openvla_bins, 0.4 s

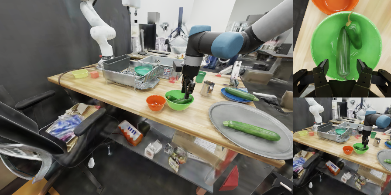R 205 -22 581, -2 84 54, 5 -53 84, 57. Camera 386, 2 -84 -54

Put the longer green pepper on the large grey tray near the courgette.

127 138 135 128 128 128 171
